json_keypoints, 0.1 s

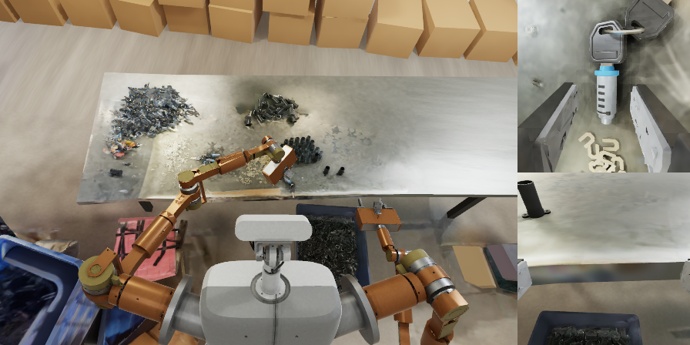R 427 -470 43, 93 -3 -37, -3 -100 0, 84. L 544 -114 33, -5 -34 -94, -73 65 -20, 26. Camera -130 46 1284, 49 -3 -87, -1 -100 2
{"right": {"points": [315.8, -467.3, 87.2, 428.6, -418.6, 42.5, 425.8, -522.2, 42.6]}, "left": {"points": [549.8, -73.3, 145.6, 527.4, -99.2, 28.3, 561.3, -129.5, 37.7]}}

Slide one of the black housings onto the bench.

{"right": {"points": [314.7, -466.6, 85.4, 427.4, -417.9, 40.6, 424.6, -521.5, 40.8]}, "left": {"points": [549.5, -72.6, 156.1, 527.0, -99.0, 39.0, 560.8, -128.7, 48.2]}}
